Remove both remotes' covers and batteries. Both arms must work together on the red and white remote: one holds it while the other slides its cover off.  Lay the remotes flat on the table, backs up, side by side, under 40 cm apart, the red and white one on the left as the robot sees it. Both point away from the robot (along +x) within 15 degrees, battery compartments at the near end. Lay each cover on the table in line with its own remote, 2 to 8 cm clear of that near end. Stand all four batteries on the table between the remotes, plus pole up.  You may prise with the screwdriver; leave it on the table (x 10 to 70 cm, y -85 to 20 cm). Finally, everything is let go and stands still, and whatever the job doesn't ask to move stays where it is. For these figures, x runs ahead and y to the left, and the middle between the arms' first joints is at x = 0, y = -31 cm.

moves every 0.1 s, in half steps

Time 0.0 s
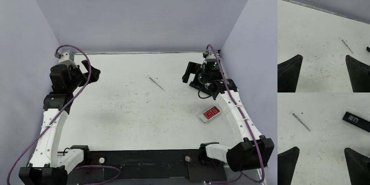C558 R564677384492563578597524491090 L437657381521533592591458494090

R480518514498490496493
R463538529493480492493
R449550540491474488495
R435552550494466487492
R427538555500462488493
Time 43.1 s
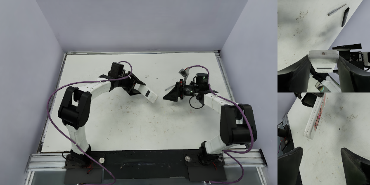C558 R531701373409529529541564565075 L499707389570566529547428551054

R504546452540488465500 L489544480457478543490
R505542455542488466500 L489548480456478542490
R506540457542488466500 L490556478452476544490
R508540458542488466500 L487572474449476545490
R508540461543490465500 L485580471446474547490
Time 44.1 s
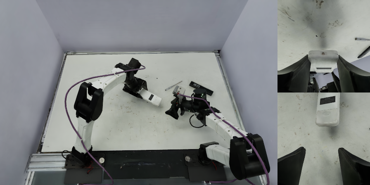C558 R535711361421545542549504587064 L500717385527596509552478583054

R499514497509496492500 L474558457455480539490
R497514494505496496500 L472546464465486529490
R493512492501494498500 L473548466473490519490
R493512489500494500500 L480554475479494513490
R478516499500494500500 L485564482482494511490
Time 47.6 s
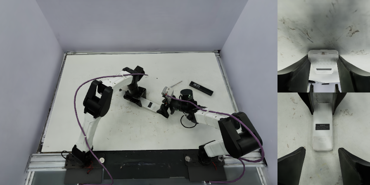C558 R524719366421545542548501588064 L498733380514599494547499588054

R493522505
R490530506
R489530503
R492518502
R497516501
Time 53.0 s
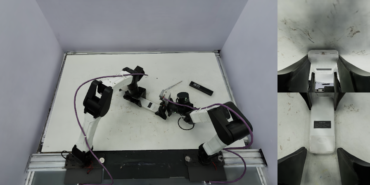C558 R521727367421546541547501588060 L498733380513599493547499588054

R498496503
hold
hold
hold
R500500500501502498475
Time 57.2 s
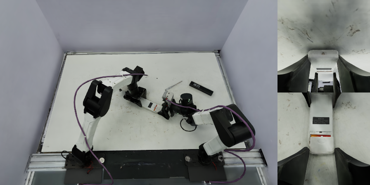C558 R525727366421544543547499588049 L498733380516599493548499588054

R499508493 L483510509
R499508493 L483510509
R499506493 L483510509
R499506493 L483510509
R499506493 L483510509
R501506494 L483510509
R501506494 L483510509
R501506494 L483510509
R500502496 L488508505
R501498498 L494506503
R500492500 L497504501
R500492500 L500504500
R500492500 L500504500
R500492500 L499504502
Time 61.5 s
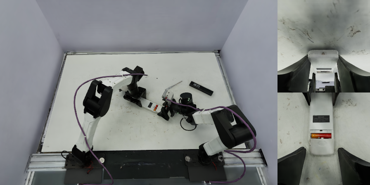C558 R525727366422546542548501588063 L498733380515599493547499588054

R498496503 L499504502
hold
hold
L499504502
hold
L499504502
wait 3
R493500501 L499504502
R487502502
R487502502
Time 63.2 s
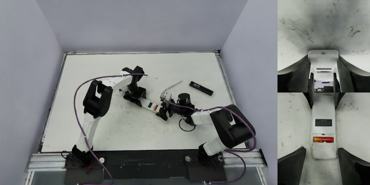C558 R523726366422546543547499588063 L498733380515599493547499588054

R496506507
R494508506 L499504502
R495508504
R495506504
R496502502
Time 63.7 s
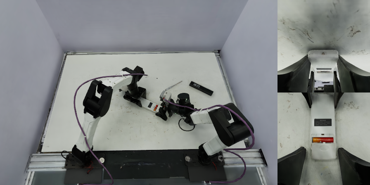C558 R523727366422546542548500588063 L498733380515599493547499588054

R498498503 L499504502
hold
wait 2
L500504500
hold
R501500498500500500471 L499504502
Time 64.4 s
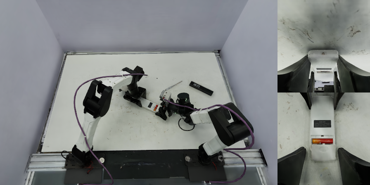C558 R522727367422546543548500588059 L498733380515599493547499588054

R500500500500500500471
R501500498500500500480
R501500498500500500485
R500500500500500500485
R501500498500500500485
L499504502
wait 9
L499504502
hold
hold
R507502495 L500504500
R515502490 L500504500
R521502487 L500504500
R529504482 L499504502
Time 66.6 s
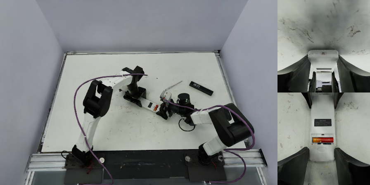C558 R523727366422546543549500587050 L498733380515599493547499588054

R529492482 L499504502
R525484480
R522482478 L500504500
R518486476497496498490 L500504500
R517498475492496498490
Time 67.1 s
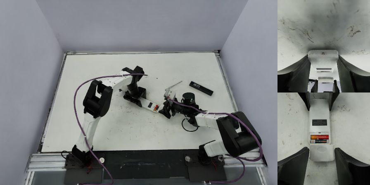C558 R526721366422543546550498587050 L498733380515599493547499588054

R514504476490496497490 L499504502
R513502477490496497490 L499504502
R514498480493496496490 L499504502
R512494484495496497490 L500504500
R509496489497496498490 L500504500
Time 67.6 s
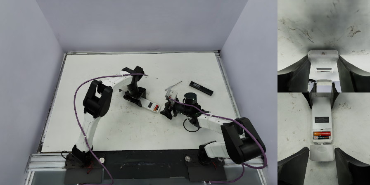C558 R528720364422544545550500587050 L498733380515599493547499588054

R507500492497494498490 L500504500
R504504493497494498490 L500504500
R503502495 L500504500
L499504502
L499504502
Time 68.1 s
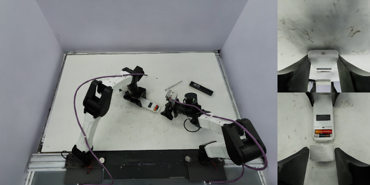C558 R529720362422546543549501587050 L498733380515599493547499588054

L500504500
R501494503 L499504502
R500494504 L499504502
R498496503 L499504502
R499498502 L500504500
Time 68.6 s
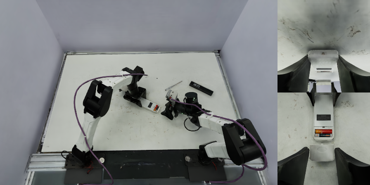C558 R529720363422546542547500588050 L498733380515599493547499588054

L499504502
L500504500
R472496493498516499505 L499504502
R444490484498532499500 L499504502
R448490486498534499500 L500504500
R446490490499546502500 L500504500
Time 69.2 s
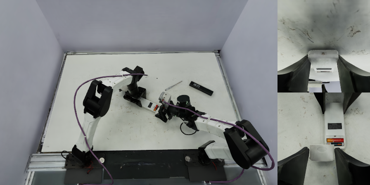C558 R520718358424547544550500587050 L498733380515599493547499588054

R456500500496562500500 L499504502
R467506502496554500500 L499504502
R456504500495558501500 L500504500
R455498514498566503500 L500504500
R461492517501558503500 L499504502
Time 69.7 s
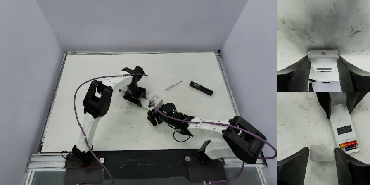C558 R508719354436551558568501574050 L498733380515599493547499588054

R453494506501558503500 L499504502
R458498509499566502500 L500504500
R470504508499558502500 L500504500
R463508497498558499500 L499504502
R470510497499564497500 L499504502
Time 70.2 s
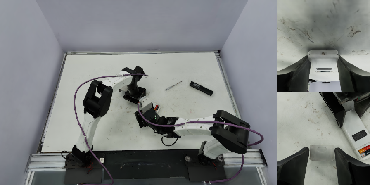C558 R495717352451551571583503555050 L498733380515599493547499588054

R476510498499554497500 L500504500
R466512490500556496500 L500504500
R475520491499562493500 L499504502
R481518494502554492500 L499504502
R478522485502552492500 L500504500
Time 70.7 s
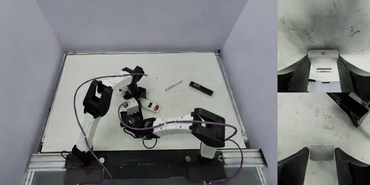C558 R481717349469554578594505534050 L498733380515599493547499588054

R496526486503552490500 L499504502
R491522492506550490500 L500504500
R504522493508538491500 L499504502
R530520496510526487500 L499504502
R538524501510520487500 L499504502
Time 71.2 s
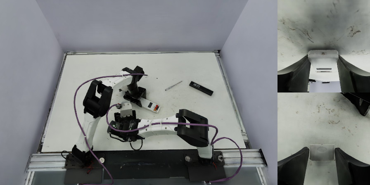C558 R475720347484558580599505516050 L498733380515599493547499588054

R527528506512514491500 L500504500
R517534507512512491500 L500504500
R512536507514510492500 L500504500
R508532507513510494500 L500504500
R508518507514508496500 L500504500
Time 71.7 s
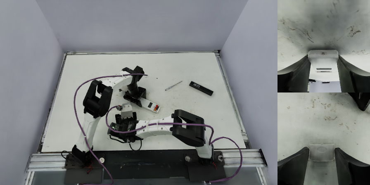C558 R477725347488559580599501514050 L498733380515599493547499588054

R505514507514508499500 L499504502
R503512506514508499500 L500504500
R503518506514508499500 L499504502
R504524505514508496500 L499504502
R506518506515508497500 L500504500
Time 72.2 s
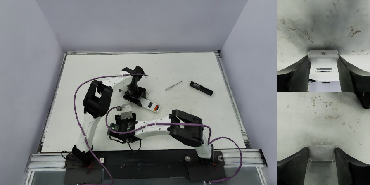C558 R476728347488559580599502514050 L498733380515599493547499588054

R506510506515508497500 L500504500
R506504506514508499500 L499504502
R509502505515508497500 L499504502
R509502505515506497500 L500504500
R509502505515506497500 L500504500
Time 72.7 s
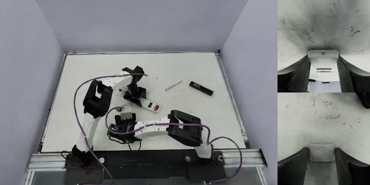C558 R475728347488558581599502513050 L498733380515599493547499588054

R509502505513506498500 L499504502
R510502506511506497500 L499504502
R512504507506506497500 L500504500
R511504504505504496500 L500504500
R509506500 L499504502
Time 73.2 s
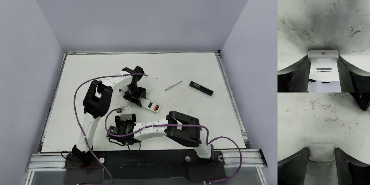C558 R476728348491553584599501510050 L498733380515599493547499588054

R507506499 L499504502
R506506497 L500504500
R506506497 L500504500
R506506497 L499504502
R506506497498498496515 L500504500
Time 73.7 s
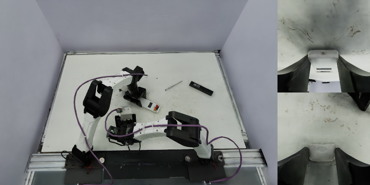C558 R476728348491552585600501510051 L498733380515599493547499588054

R506506497498498496515 L500504500
R505506496498498496512 L500504500
R504504498 L499504502
R504504498 L500504500
hold
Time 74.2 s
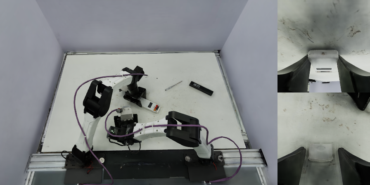C558 R477728348492553585600500510064 L498733380515599493547499588054

R503472499 L500504500
R502438501 L500504500
R532416521501506505500 L499504502
R556394539503514511500 L500504500
R569390553507518516500 L500504500
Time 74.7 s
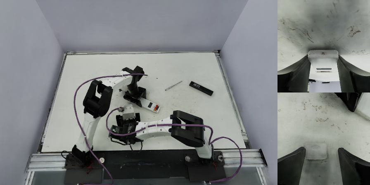C558 R482723348495554584600497508064 L498733380515599493547499588054

R583404561507522516500 L499504502
R581426560507520511500 L500504500
R580444557508520507500 L500504500
R579450559509520505500 L500504500
R578450561509520508500 L500504500
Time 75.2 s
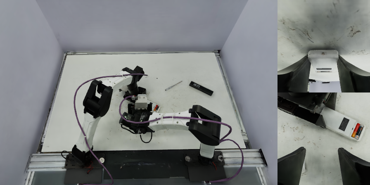C558 R498715358504553585600500495064 L498733380515599493547499588054

R578452565510522506500 L500504500
R574452568512522507500 L500504500
R568454571514522508500 L499504502
R569456574515524506500 L499504502
R567454577516524504500 L500504500
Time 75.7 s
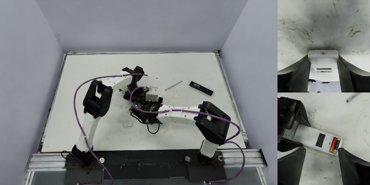C558 R513714369517552584598498482064 L498733380515599493547499588054

R564450578516526504500 L499504502
R565450580517526503500 L500504500
R566448581518528501500 L499504502
R563448584519528499500 L500504500
R561448587522528498500 L500504500
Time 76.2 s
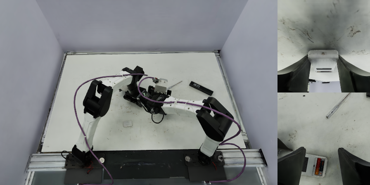C558 R526712380532549581594495466064 L498733380515599493547499588054

R558450593522528498500 L499504502
R554456595523528497500 L500504500
R557462594523530497500 L500504500
R558466595523530497500 L500504500
R559466591524530498500 L500504500
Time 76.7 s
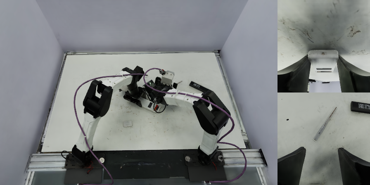C558 R538712393547544577587492451064 L498733380515599493547499588054

R560476589524530498500 L500504500
R559484586526530499500 L499504502
R554490583526528499500 L499504502
R539482568525522500500 L499504502
R532476562525518500495 L500504500
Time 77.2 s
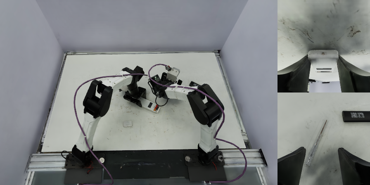C558 R550718404559539571579491439063 L498733380515599493547499588054

R527470557526516503495 L500504500
R525470558524516502490 L499504502
R525474553522516501490 L499504502
R525472549521516500490
R522470542520514502490 L500504500
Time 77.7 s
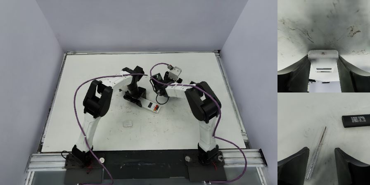C558 R553720408563535569575493434048 L498733380515599493547499588054

R518468540520512502491 L500504500
R518468540520512502494 L499504502
R518470540520512502500 L500504500
R518470540518512501500 L500504500
R514468536518510501500 L500504500
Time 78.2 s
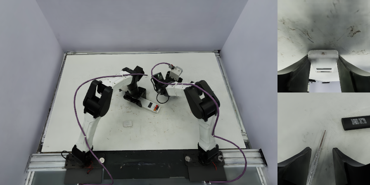C558 R555722410565534568573495432041 L498733380515599493547499588054

R512464532517508503500 L499504502
R509462528515508502500 L499504502
R507462527515508502500 L500504500
R508464526515508502500 L500504500
R508464526515508502500 L499504502
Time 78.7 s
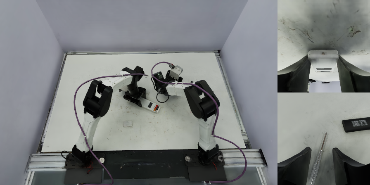C558 R555720412566532568572497431041 L498733380515599493547499588054

R509470521513506501500 L500504500
R505480515509504500500 L500504500
R502490508
R498494503 L499504502
hold
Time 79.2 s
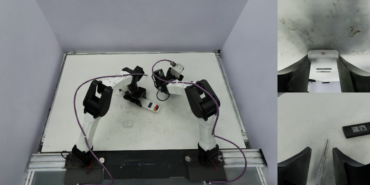C558 R557717415568529567570500429041 L498733380515599493547499588054

L499504502
hold
L500504500
R511516504500512500495
R526530510499526502495 L499504502
R535544511497534501491 L500504500
R543554501496536500494 L500504500
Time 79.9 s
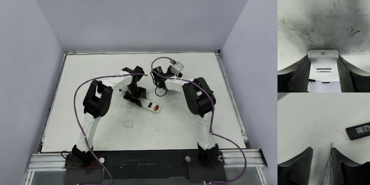C558 R558719419574529561563503423033 L498733380515599493547499588054

R541550484493530496500 L500504500
R529542477493522496500 L500504500
R522532478495514497500 L499504502
R516526479498510496500 L500504500
R512520484498508496500 L500504500
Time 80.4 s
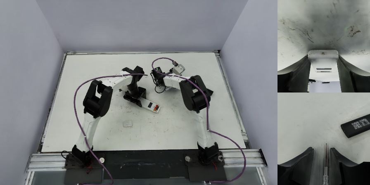C558 R562726419580530552554501416031 L498733380515599493547499588054

R510522487498506496500 L499504502
R509522489 L499504502
R510524487 L500504500
R507522488
R507520488 L499504502
